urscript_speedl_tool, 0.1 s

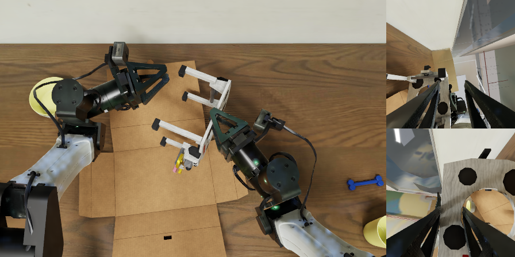R 46 590 260, -60 -7 79, 4 99 12, 38. L -64 554 342, 92 -10 37, -4 -99 -16, 45. Camera 818, 0 93 37, 100 0 0

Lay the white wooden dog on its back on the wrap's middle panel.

speedl(in_tool([0.000, 0.000, 0.000, 0.00, 0.00, 0.00]), a=5) # right
rq_move(255) # right
speedl(in_tool([0.000, 0.000, 0.000, 0.00, 0.00, 0.00]), a=5) # left
rq_move(135) # left
